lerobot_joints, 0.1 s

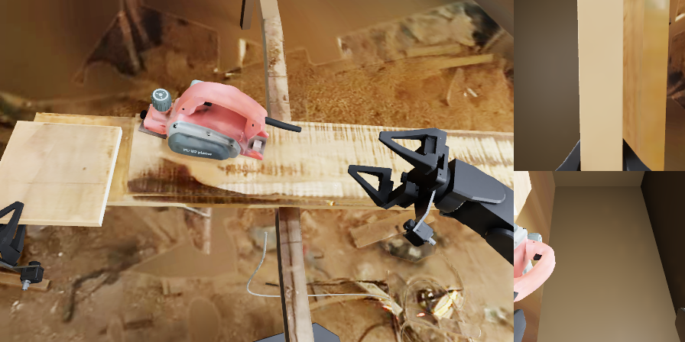R joints -8 49 21 -124 39 11 -16, 368 -141 257, 58 81 7, -4 -5 100, 99. L joints 15 -39 -12 50 -47 19 52, 501 416 34, 82 -58 -5, -6 0 -100, 18. Camera 170 155 694, 42 -24 -87, -28 -95 13
{"right_j1.pos": -7.6, "right_j2.pos": 48.7, "right_j3.pos": 20.8, "right_j4.pos": -123.8, "right_j5.pos": 39.3, "right_j6.pos": 10.5, "right_j7.pos": -15.6, "right_grip.pos": 99, "left_j1.pos": 15.4, "left_j2.pos": -38.7, "left_j3.pos": -11.6, "left_j4.pos": 50.2, "left_j5.pos": -47.0, "left_j6.pos": 19.0, "left_j7.pos": 51.9, "left_grip.pos": 18}

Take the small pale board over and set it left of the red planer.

{"right_j1.pos": -7.3, "right_j2.pos": 49.1, "right_j3.pos": 21.0, "right_j4.pos": -123.8, "right_j5.pos": 39.5, "right_j6.pos": 10.9, "right_j7.pos": -15.6, "right_grip.pos": 100, "left_j1.pos": 18.2, "left_j2.pos": -37.1, "left_j3.pos": -11.4, "left_j4.pos": 44.8, "left_j5.pos": -47.4, "left_j6.pos": 22.9, "left_j7.pos": 53.8, "left_grip.pos": 0}
